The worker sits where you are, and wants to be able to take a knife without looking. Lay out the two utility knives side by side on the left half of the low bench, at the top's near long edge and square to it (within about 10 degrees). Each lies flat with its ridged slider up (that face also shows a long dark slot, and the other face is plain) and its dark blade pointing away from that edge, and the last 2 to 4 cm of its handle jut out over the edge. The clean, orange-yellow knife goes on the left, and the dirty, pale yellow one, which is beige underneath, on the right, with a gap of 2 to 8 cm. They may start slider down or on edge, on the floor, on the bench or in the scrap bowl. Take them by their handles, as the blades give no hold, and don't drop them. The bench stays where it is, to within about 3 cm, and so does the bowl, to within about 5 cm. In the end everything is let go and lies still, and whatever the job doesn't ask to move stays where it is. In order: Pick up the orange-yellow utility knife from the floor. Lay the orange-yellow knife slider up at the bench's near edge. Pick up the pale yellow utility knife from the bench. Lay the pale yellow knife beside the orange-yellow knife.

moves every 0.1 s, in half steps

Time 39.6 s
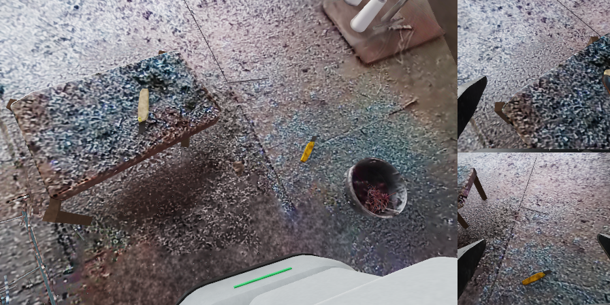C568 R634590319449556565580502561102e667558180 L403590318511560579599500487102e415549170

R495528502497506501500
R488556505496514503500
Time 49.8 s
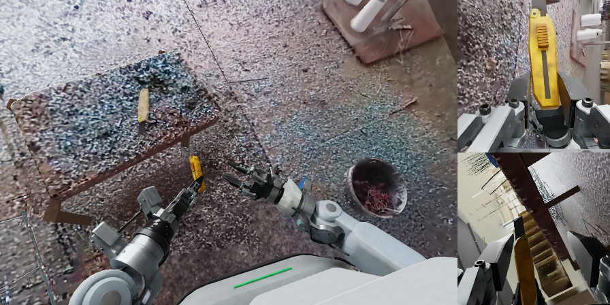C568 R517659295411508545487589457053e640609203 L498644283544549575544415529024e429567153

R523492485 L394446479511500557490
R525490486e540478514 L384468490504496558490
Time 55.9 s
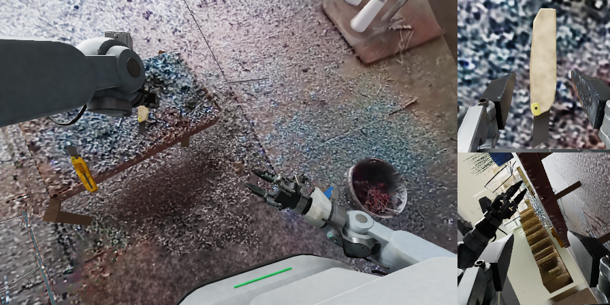C568 R531650287411508545486589457053e657596204 L461653334496594534600501509053e425524251

L497520510
L498504508502500501460
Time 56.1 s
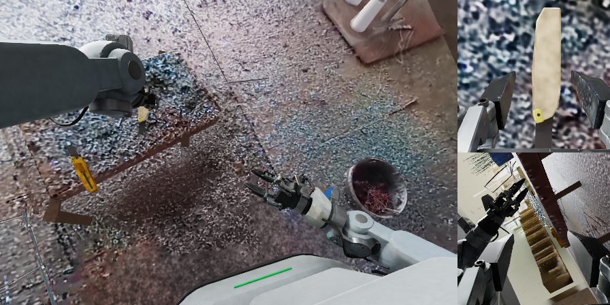C568 R531650287411508545486589457053e657596204 L460655335496594534600501509048e425525252

L502500505500502500460
L501498503501500498460
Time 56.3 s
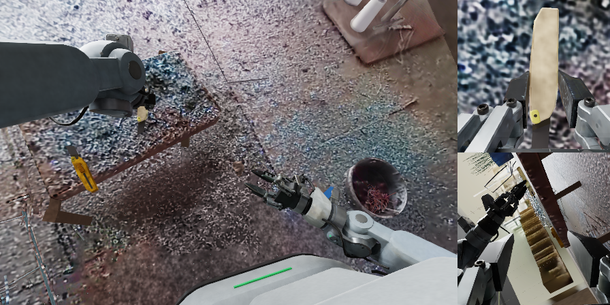C568 R531650287411508545486589457053e657596204 L461655335496594534600501509026e425525253

L501498503502500501475
L501498503502500501475
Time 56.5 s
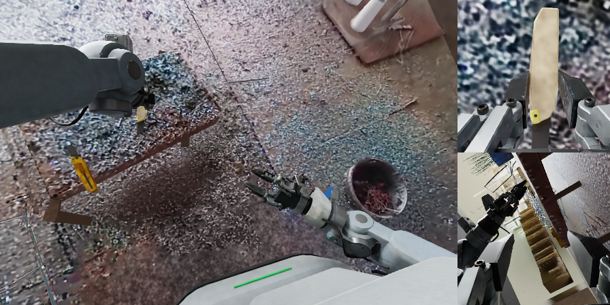C568 R531650287411508545486589457053e657596204 L460655335496594534600501509026e425525252

L504498502500502500475
hold
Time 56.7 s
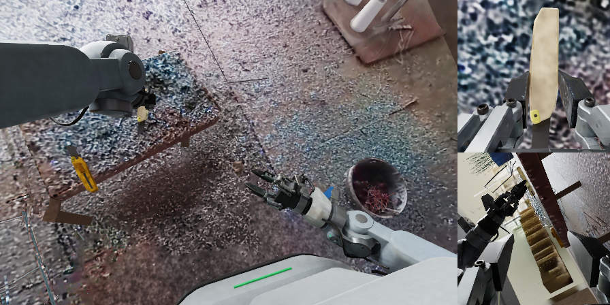C568 R531650287411508545486589457053e657596204 L461655335496594534600501509026e425525252

hold
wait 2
R495506504509498500500 L504480497
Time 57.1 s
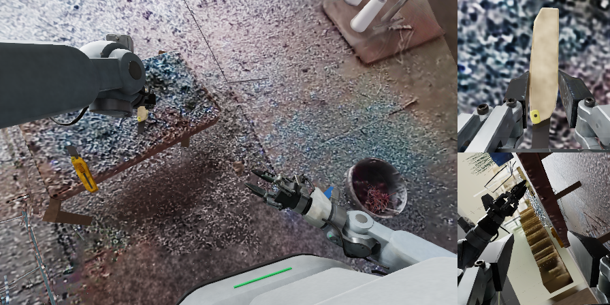C568 R531650287411507545486590458053e657596204 L461655335496594534600501509026e425524252

R490510511516494499500 L508462493500502500490
R485522520526490498500 L531442471502512501490
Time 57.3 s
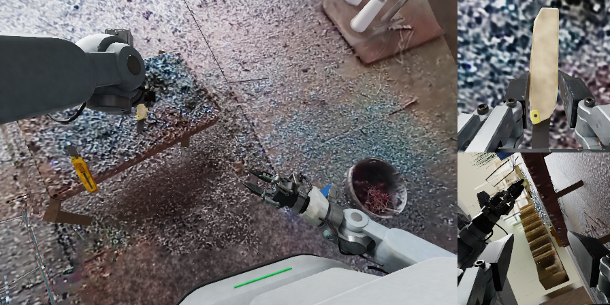C568 R529651288410504543488593465053e655599206 L462650334496594535600502507026e424522250

R483524525535488498500 L551432450503522504490
R480530526535486498492e479536568 L578444423506532505490
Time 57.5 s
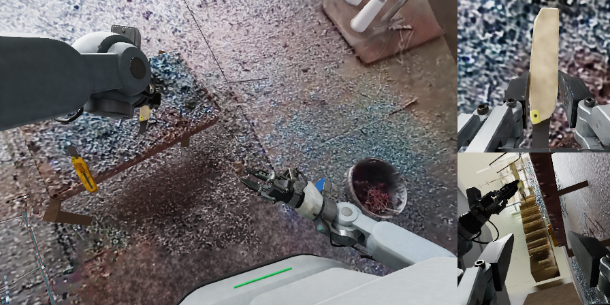C568 R527653290408499539489597477052e652603211 L467643329497593537600504498026e423518246

R479532528535486498492e479534577 L590460407508540506490
R481534528536484496495 L599490391508544506490
